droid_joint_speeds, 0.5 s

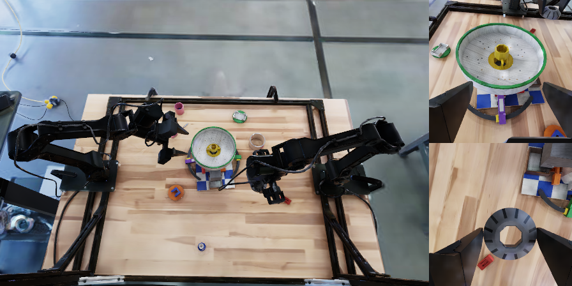R joints 11 84 68 -58 -1 -3, -62 -154 159, -7 25 -97, 97 24 -1, 58. L joints 22 68 41 -10 19 10, 76 112 183, -2 -82 -58, -100 -1 6, 79. Camera -314 6 1024, 42 0 -91, 1 -100 1

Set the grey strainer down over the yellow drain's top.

[-0.13, 0.12, 0.19, -0.08, -0.02, -0.08, 0.78, 0.00, 0.00, 0.00, 0.00, 0.00, 0.00, 0.00]
